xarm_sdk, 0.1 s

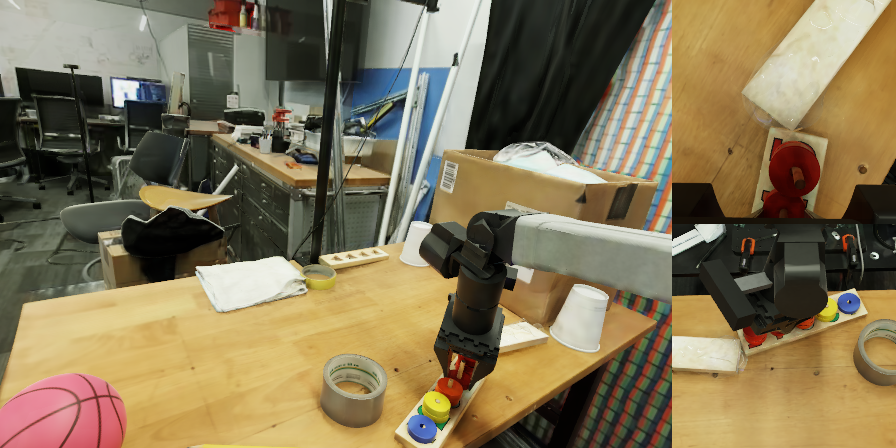R 413 -16 28, 18 -30 -94, -85 -52 1, 30. Camera 139 409 409, 80 -51 -32, -51 -85 10
arm.set_servo_cartesian([413.4, -16.4, 27.7, 179.4, -20.6, -58.2])
arm.set_gripper_position(349)

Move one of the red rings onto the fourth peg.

arm.set_servo_cartesian([410.9, -15.7, 43.4, 181.6, -21.7, -58.9])
arm.set_gripper_position(586)
